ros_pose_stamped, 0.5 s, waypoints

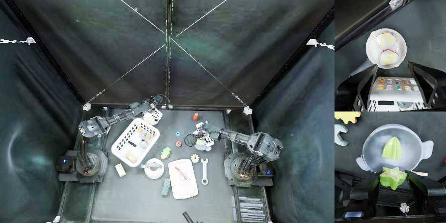R 181 -253 82, 8 -18 -98, 91 41 0, 45. L 317 99 102, 24 -6 -97, -47 -88 -6, 60. Camera -228 1 1248, 45 0 -89, 2 -100 1
right_pose: {position: {x: 0.1808, y: -0.2534, z: 0.0815}, orientation: {x: 0.539, y: 0.837, z: -0.052, w: 0.084}}
right_gripper: {position: 0.0453}
left_pose: {position: {x: 0.3174, y: 0.0990, z: 0.1017}, orientation: {x: 0.962, y: -0.245, z: 0.123, w: 0.002}}
left_gripper: {position: 0.0602}

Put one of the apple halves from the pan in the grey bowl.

right_pose: {position: {x: 0.1775, y: -0.2594, z: 0.0698}, orientation: {x: 0.535, y: 0.837, z: -0.073, w: 0.085}}
right_gripper: {position: 0.0425}
left_pose: {position: {x: 0.3192, y: 0.1057, z: 0.0826}, orientation: {x: 0.962, y: -0.246, z: 0.115, w: -0.007}}
left_gripper: {position: 0.0611}
